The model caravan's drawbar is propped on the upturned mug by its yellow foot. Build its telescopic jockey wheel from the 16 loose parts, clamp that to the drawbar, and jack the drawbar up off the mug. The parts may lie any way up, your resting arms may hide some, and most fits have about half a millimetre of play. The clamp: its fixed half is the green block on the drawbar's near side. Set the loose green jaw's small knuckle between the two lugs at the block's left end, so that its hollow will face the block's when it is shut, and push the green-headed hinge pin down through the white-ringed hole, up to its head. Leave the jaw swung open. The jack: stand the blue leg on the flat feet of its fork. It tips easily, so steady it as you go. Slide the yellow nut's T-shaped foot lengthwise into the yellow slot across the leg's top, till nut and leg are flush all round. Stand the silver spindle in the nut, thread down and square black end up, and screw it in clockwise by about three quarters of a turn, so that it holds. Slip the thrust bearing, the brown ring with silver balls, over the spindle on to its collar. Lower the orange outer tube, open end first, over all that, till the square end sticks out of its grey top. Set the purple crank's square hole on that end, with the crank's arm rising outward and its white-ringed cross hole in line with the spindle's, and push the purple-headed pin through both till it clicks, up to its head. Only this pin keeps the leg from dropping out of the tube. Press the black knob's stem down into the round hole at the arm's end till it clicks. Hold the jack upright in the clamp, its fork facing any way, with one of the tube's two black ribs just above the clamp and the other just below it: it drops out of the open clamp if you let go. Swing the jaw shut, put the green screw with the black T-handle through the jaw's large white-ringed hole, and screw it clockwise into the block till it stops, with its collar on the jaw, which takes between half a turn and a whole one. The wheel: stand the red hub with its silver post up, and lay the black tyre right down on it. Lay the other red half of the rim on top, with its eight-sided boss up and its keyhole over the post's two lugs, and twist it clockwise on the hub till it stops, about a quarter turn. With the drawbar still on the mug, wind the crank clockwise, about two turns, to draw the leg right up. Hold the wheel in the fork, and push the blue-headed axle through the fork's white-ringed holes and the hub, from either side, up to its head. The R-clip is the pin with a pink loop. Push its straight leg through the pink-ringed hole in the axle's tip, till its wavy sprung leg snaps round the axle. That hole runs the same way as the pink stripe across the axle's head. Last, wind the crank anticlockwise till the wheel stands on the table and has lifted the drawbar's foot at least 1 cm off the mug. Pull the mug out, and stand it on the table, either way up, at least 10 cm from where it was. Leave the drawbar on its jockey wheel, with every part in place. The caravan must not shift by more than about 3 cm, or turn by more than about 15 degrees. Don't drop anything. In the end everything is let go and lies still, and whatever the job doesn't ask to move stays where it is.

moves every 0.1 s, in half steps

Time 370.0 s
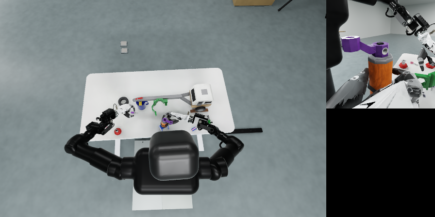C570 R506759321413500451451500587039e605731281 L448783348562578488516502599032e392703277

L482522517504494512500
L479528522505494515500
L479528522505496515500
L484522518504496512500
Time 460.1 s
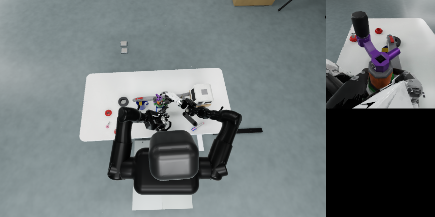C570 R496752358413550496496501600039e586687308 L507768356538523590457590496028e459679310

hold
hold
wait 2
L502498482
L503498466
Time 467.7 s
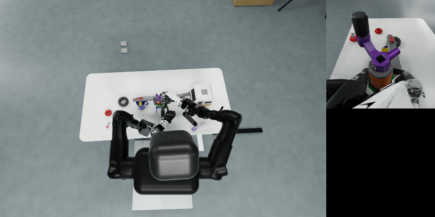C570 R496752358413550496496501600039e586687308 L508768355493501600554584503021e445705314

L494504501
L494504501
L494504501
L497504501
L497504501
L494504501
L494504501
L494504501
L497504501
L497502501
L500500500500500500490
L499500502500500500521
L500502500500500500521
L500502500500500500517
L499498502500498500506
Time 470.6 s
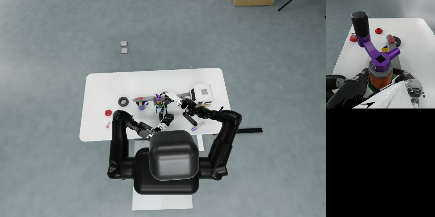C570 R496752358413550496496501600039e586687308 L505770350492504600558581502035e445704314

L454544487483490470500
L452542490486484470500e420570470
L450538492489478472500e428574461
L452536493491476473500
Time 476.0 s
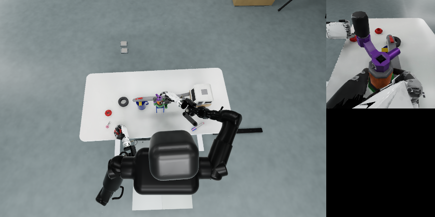C570 R496752358413550496496501600039e586687308 L417786316421550535539499592034e425745215

R500500500501500498522 L500524500
R500500500500500500518 L500520500
R498502499500500500506 L500516500
L499514502
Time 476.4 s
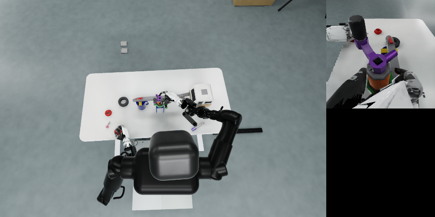C570 R496751358413549496496500600051e585687308 L417790316421550535539499592034e426745215

R501504498 L499516502
R502504497 L501514503
R501504498 L502510501
R501504498 L500508500
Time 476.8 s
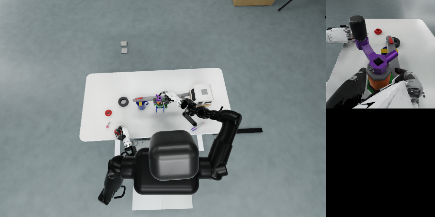C570 R496751358413549496496500600051e585687308 L417793316421550534539499592034e427746215

R501504498 L499510502e491504511
R503504499 L499512502e490504512
R503504499 L500506504502500501488
R501504498 L499502502500500500488
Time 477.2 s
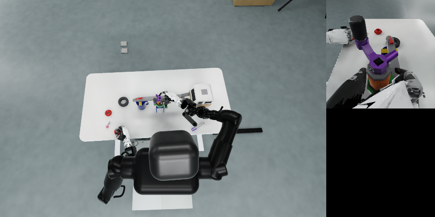C570 R496751358413549496496500600051e585687308 L417794316421550534539499592025e426747216

R501504498 L500500500500500500495
R501504498
R503504499
R503504499
R501504498 L500500500500500500493
R501504498 L500500500500500500493
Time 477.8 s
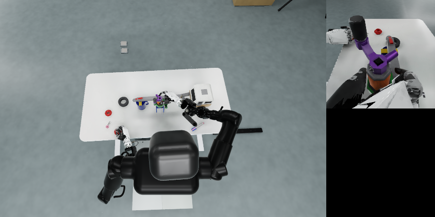C570 R496751358413549496496500600051e585687308 L417794316421550535539498592020e426747216

hold
hold
hold
L499500502500500500484
L500500500500500500484
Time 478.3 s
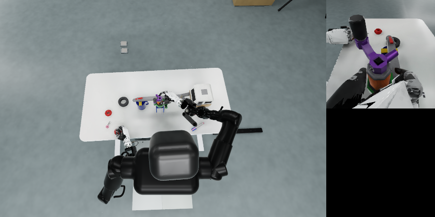C570 R496751358413550496496500600051e586687308 L417794316421550535539498592020e426747216

L500500500500500500484
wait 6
R512494500 L500482500
R521488501 L500462500
R526482504 L513456506500506500490
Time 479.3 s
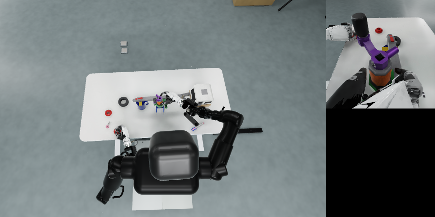C570 R498751358413550496496501600051e587686307 L417791316421550534539498592020e425746216

R526480504 L524462511500512500490
R524480503 L544482516500522500490
R523480505 L560498522498530499490
R516484505 L548504518498524499490
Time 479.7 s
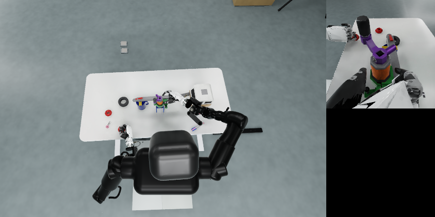C570 R503748358413550496496501600051e591684305 L426787319427551545551499586020e421744217

R508480503 L546502520500524500490
R501472498500496500500 L559504523500530500490
R501476498 L548502518500524500490
R499470502502498501494 L548500518500524500490
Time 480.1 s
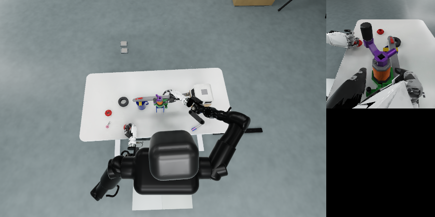C570 R504744357414550494494501600051e592681303 L438787323437552558567499574020e417744220

R496466500502496501494 L561504520500532500490
R494470498 L547502516500524500490e492502512
R484466495502496501493 L547500516500524500490e494504513
R473458487500492500493 L562500518500530500490
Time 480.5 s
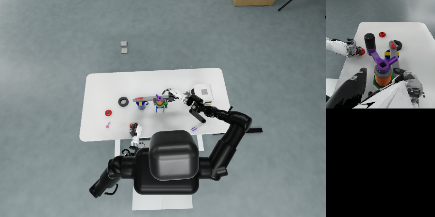C570 R502738356414550491490501600046e592678302 L449788326450553569580498560020e415744224

R478462490502492501500 L548500514502524501490
R478464490502494501495 L547500511502524501490
R473460487500494500495 L562500511500530500490
R476466489502494501500 L547498511500524500490
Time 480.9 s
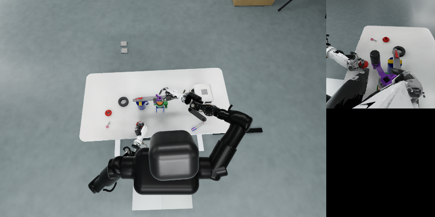C570 R497731354414550487486501599039e591675302 L460788328464553577590498544020e412745229

R477472488502494501500 L548496507502524501490
R472470484500492500500 L563498502502530501490
R474472488502494501500 L548496502502524501490
R483484494502496501500 L548496500502522501490
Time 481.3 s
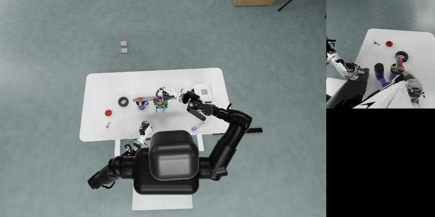C570 R493727352415550484482501598039e589673302 L471788328478552582596498527020e411746233

R484490495 L563496495502528501490
R484492495500496500500 L553496496500524500490
R486496496 L553494496502526501490
R488502497 L565494491502530501490
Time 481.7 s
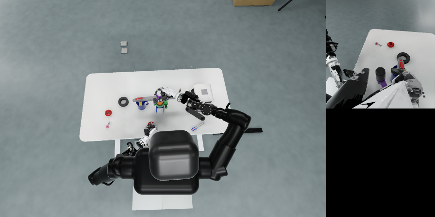C570 R491726351415550482480501598039e588672303 L483788326494552585600498508020e410747238

R490500496 L551494495502524501490
R493504496 L551492495503524499490
R497510498 L564494489502530501490
R498510499e504514505 L550494492502524501490
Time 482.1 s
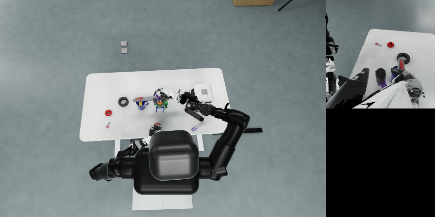C570 R490727350415550482480500598039e587673303 L494787324510552585599498489020e410748244

R498510499 L548492495503522499490
R500512500 L550496492503524499490
R500510500 L548496492503524499490
R497508501 L528508497502514501490
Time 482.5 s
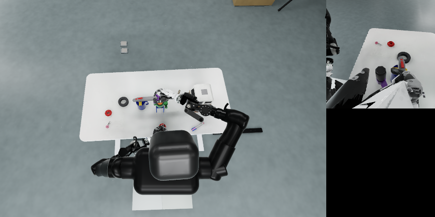C570 R490730350415550482480501598039e587675304 L503787322523551583597499474020e411749250

R497510501 L514520500
R500508500 L511522498
R499504502 L508512498
R499504502 L506510499
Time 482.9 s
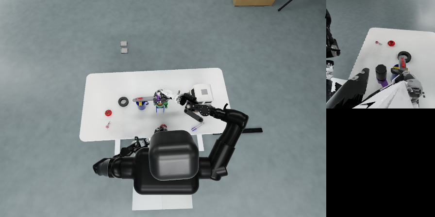C570 R490731350415550482480501598039e587676304 L504790322523551583596499473020e412750251

R499504502 L504510500
R499504502 L504512500
R499504502 L504510500
R499506502 L503510499
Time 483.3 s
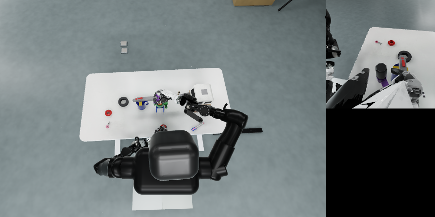C570 R490732350415550482480501598039e587676305 L504793322523551583596499473020e413751251

R499506502 L503510499
L503506499
hold
L504498500
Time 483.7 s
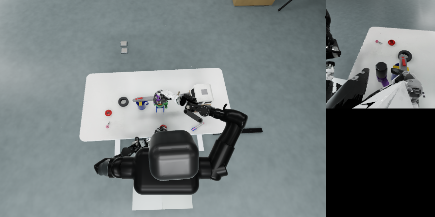C570 R490733350415550482480501598039e587677305 L504794322523551583596499473020e414751251

L503498499
hold
hold
R500500500502498501463 L502500501500502500524
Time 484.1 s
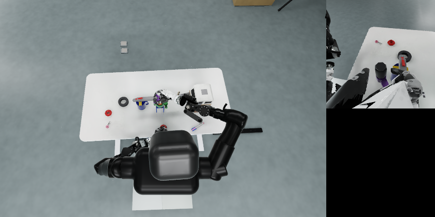C570 R490733350415550482479500598029e587677305 L505794322524551583596499473020e414751251

R500500500502498501463 L502500501500502500524
R500500500500500500484 L500498500500500500516
R500500500498500499484 L500500500500500500505
R500500500498500499484
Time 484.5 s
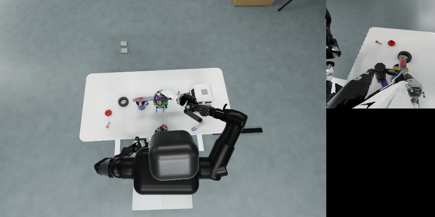C570 R489733350415549481479500598020e587677305 L505794322524550583596499472034e414751251

hold
hold
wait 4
R495500508 L500480500
R489500517 L500460500
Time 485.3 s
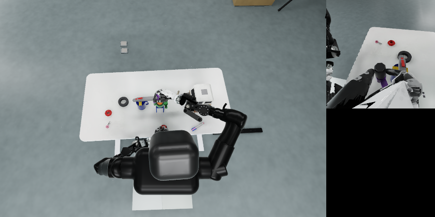C570 R489733351415550481479501598020e586677305 L505793321525551583596499472034e413751251

R485500531 L497450501
R483502541 L496452500
R493502548 L493466496507504507505
R501502546 L491482492517508514505
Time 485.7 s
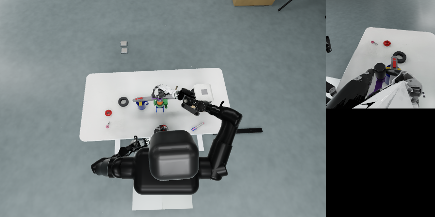C570 R487733359415550481479501598020e582679308 L505783321525548584595503470036e410749251

R514502545 L491494492523512520507
R521502542 L493496493525514523506
R531502537 L492496495525514523507
R538502529 L490498494527512522506
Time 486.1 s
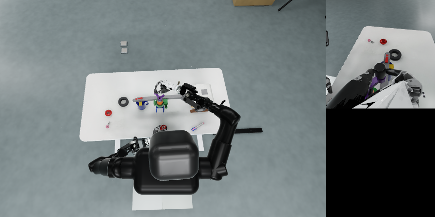C570 R491733367415549481478501598020e581681308 L503783320527536590590524464041e407746253

R546502520 L490500494528514523507
R552502514 L490500494527514522506
R554502501 L487500494527514522508
R554502494 L487500494525514523506
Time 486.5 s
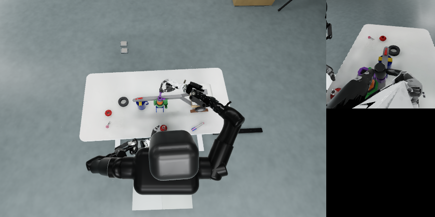C570 R499733369415550481479500598020e585681307 L501783318531524592582543462046e405744254

R548502481 L487500494525514523507
R544502471 L484500495527514522506
R534502462 L482500495527516522508
R525502457 L482498498527516522506
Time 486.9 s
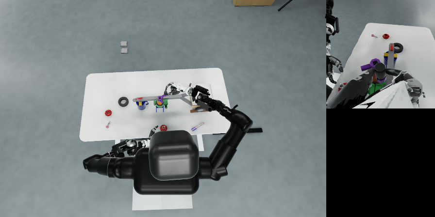C570 R507733363415549482479500598020e593679302 L498783317538512592569562464052e401740256

R514502452 L481496500525516523507
R506500449 L479496499525516523506
R493500451 L475496503525516523508
R482500453e515502488 L472496506525516523506
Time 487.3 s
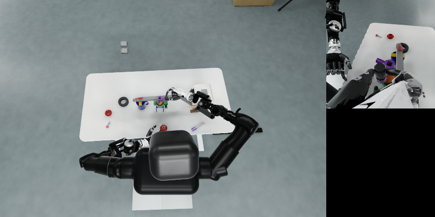C570 R508733354415550482479500598020e598677298 L494783317547502588554579470057e398735258

R472500458e506504499 L472498511524516525507
R466504464 L473500513523516524506
R457500475 L473500516523518524508
R451500480 L470502517523518527506
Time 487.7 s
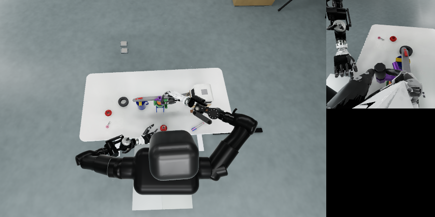C570 R501733347415550482480501598020e596678299 L488782320559496580533592480064e394729261

R449502494 L470502521523516527507
R448502503 L469502523522516526506
R453500518 L469502523521518527507
R458502525 L468504525521518527506
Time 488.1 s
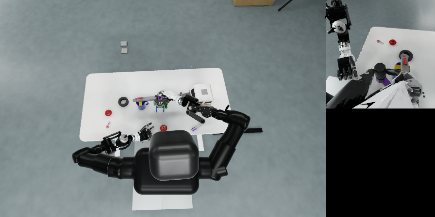C570 R492733348415549481479501598020e590678303 L483783324569496573516598490069e393724264

R467502533 L468502527522518526507
R474502540 L468500527521516527506
R485502545 L468500527521516527507
R493502548 L468500527521518527506
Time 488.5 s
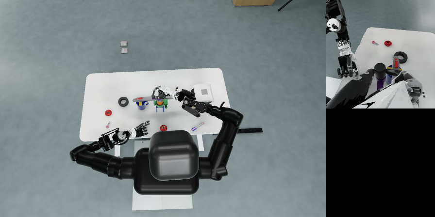C570 R487733358415550481479501598020e583680307 L476783329579501562494600506076e392719268

R506502546 L466502528519518529508
R514502545 L466502531518518528506
R526502541 L466504531518518528507
R534502536 L466504531518518528506
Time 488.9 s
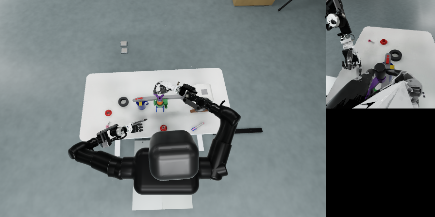C570 R490733366415550481478501598020e582682308 L469785335585511551476595521082e391715271

R542502527 L466504531518520528507
R548502521 L465504532518520528505
R551502509 L467504533515518529507
R554502501 L468504532515518529506
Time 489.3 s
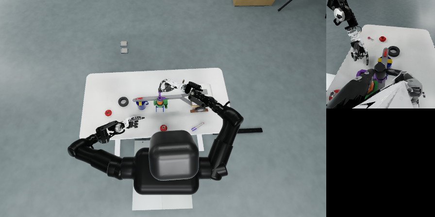C570 R499733369415550481478500598020e586682307 L462786341588524541461585535088e392712274

R551502487 L468502532515520529506
R547502478 L468502532513520527505
R530502483 L482498521508512517500
R522502481e529504485 L486498517508510514500
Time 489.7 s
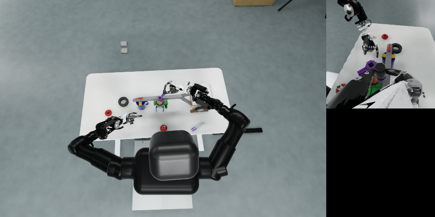C570 R505733366415549481479501598020e591681304 L456787346587535534452575545092e392710277

R520502477e530504483 L482502517508512517500
R521504475 L483500520508512517500e506480520
R512502484 L492498512505508510500e505480518
R506502490 L495492516505506508500
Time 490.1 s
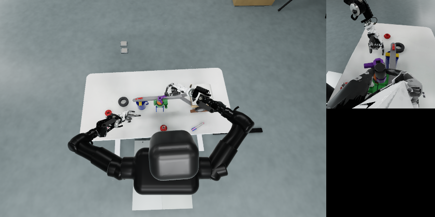C570 R508733362415549481479501598020e596681301 L453787348585543529448568552092e393707280

R505502492 L491496513505506508500
R505502492 L491500511504508509500
R504502493 L495500508504508509500
R504502493 L494498510505506508500
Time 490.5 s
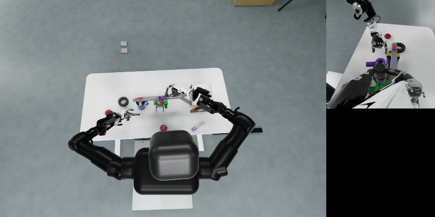C570 R508733360415549481479501598020e597681300 L451787351584548527446563556092e394706281

R503502492 L493500507503506507500
R503502492 L493500507503506507500e506486513
R503502495 L500500504e505486510
R504502498 L503494507
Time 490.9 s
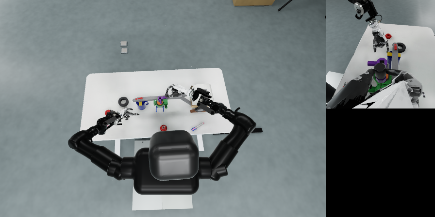C570 R509733359415549481479501598020e598681300 L449787352582551525445559559092e395704283

L503496502
hold
L487500513504508512500
L474500526508516524500
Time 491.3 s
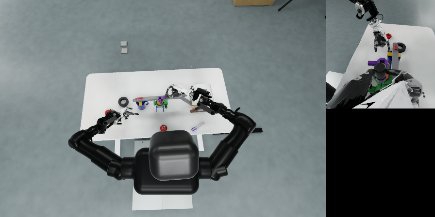C570 R509733359415549481479501598020e598681300 L447787353580556523444555562092e395703284

L469494534509520530500
L469494534509520530500
L467494536509522530500
L469494534509522530500e519476526
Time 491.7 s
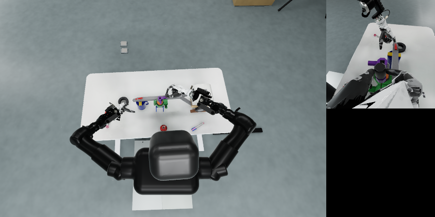C570 R509733359415549481479501598020e598681300 L440787360569571515444538574092e398701287

L470492536509520530500e521472527
L472486539511522531500
L472486539509522530500
L467492536508520529500
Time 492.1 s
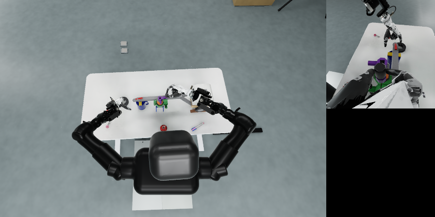C570 R509733359415549481479500598020e598681300 L433785367553584511449521584092e401697292

L467490536508520529500
L470492533508520529500e523482524
L486494522505514518500e519482519
L490490522505512515500
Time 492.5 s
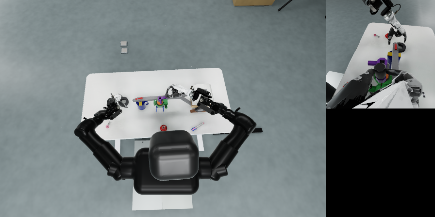C570 R509733359415549481479500598020e598681300 L427784372539591510456509589092e404695296

L485492524504512517500
L483494520504512517500
L491496513502510511500
L495502508502506508500
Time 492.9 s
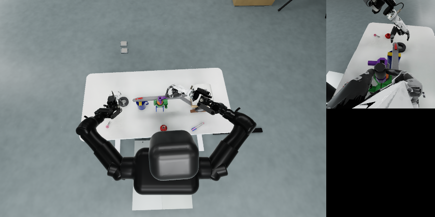C570 R509733359415549481479500598020e598681300 L424783376530595510462503592092e406694297

L497508508500506507500
L497510508501506506500e516498512
L497512505501504506500e516496512
L497508508501504506500
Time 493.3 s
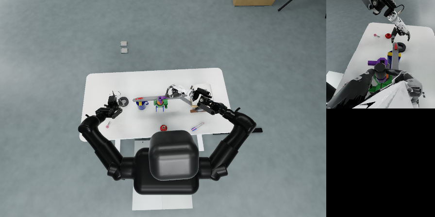C570 R509733359415549481479500598020e598681300 L422785377526596510464500593092e408694299

L499508509501506506500
L500506504
L503506499
hold
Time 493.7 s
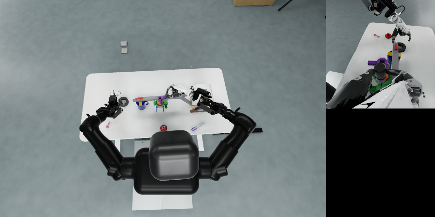C570 R509733359415549481479500598020e598681300 L422786378524596510466499594092e409694300

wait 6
R498500499500500500521 L500520500
R498500499500500500521 L499536497
R500500500500500500517 L500542496
R496494500502500501505 L499526497
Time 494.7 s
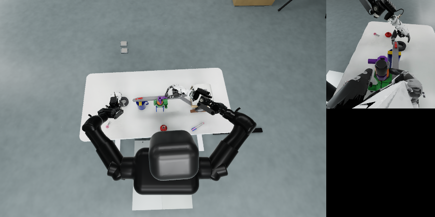C570 R510734359416550482479501598031e598681300 L422792378525596509467499594092e411698301

R496494500 L501520498
R496494500 L500520500
R496492500 L501520498
R496492500 L501516498
